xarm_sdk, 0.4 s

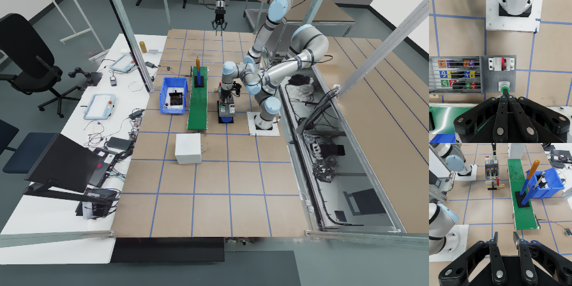R 395 -345 352, 2 47 -88, 100 -3 0, 40. L 351 333 189, 0 0 -100, -5 100 0, 0. Camera 461 1142 1032, -4 -49 -87, -100 0 5
right.set_servo_cartesian([395.1, -344.9, 352.1, 180.0, -27.8, 88.2])
right.set_gripper_position(386)
left.set_servo_cartesian([351.3, 333.3, 189.3, 179.9, -0.1, -177.3])
left.set_gripper_position(0)

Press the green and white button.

right.set_servo_cartesian([395.0, -344.8, 352.1, 180.0, -27.7, 88.2])
right.set_gripper_position(383)
left.set_servo_cartesian([353.1, 333.6, 182.1, 180.0, -0.2, -177.3])
left.set_gripper_position(4)
